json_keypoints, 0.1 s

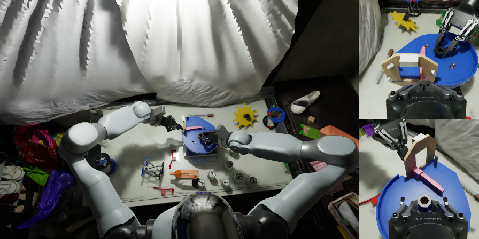R 476 -104 129, 47 47 -75, 71 -70 1, 30. L 526 -6 136, 0 -70 -71, -100 -2 3, 0. Camera 14 46 1230, 46 -3 -89, -8 -100 0
{"right": {"points": [419.8, -159.5, 218.6, 458.4, -85.9, 128.5, 494.0, -121.1, 128.9]}, "left": {"points": [525.8, 78.5, 221.6, 515.5, -6.3, 136.7, 535.5, -5.8, 136.2]}}

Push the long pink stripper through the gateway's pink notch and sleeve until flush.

{"right": {"points": [419.8, -159.5, 218.6, 452.9, -80.5, 128.4, 499.5, -126.5, 129.0]}, "left": {"points": [525.8, 78.6, 221.7, 515.4, -6.3, 137.0, 535.4, -5.9, 136.5]}}
